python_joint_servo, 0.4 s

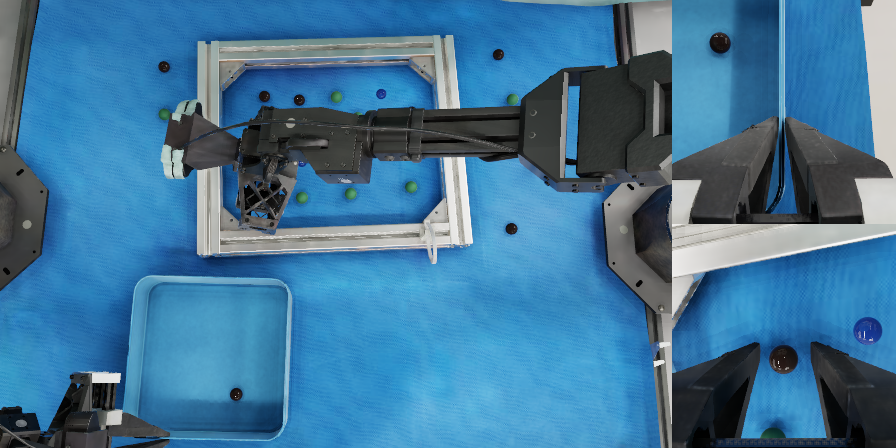R joints -6 43 -20 0 55 1, 61 91 14, 2 19 -98, 99 -11 0, 28. L joints -65 8 44 -104 -44 54, -258 193 62, 0 -73 -68, -100 0 0, 3. Camera -159 11 791, 21 -3 -98, 2 -100 3
right.servo_j([-0.107, 0.752, -0.344, -0.005, 0.968, 0.012])
right.gripper.move(0.028)
left.servo_j([-1.127, 0.142, 0.773, -1.816, -0.765, 0.940])
left.gripper.move(0.003)

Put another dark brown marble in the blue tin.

right.servo_j([-0.107, 0.752, -0.345, 0.001, 0.969, 0.001])
right.gripper.move(0.002)
left.gripper.move(0.000)
